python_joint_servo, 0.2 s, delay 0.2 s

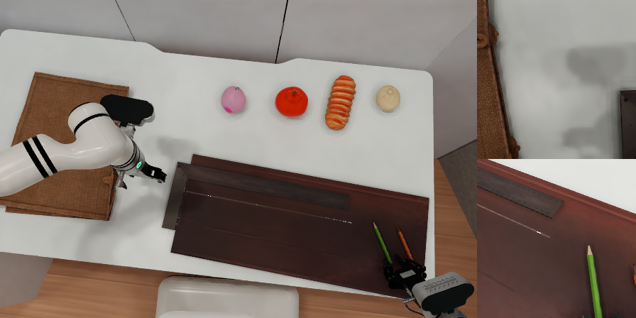R joints -29 78 69 86 -71 27 -81, 204 -375 28, 53 24 -81, 41 -91 0, 25. L joints -52 -80 -43 -81 -74 76 136, 333 215 100, 0 0 -100, -10 -100 0, 61. Camera 177 -14 971, 24 3 -97, 11 -99 0
right.servo_j([-0.507, 1.356, 1.200, 1.497, -1.237, 0.472, -1.418])
right.gripper.move(0.025)
left.servo_j([-0.913, -1.389, -0.758, -1.407, -1.300, 1.326, 2.372])
left.gripper.move(0.061)

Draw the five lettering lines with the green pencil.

right.servo_j([-0.673, 1.130, 1.286, 1.778, -1.196, 0.474, -1.282])
right.gripper.move(0.047)
left.servo_j([-0.908, -1.374, -0.759, -1.421, -1.300, 1.332, 2.365])
left.gripper.move(0.062)
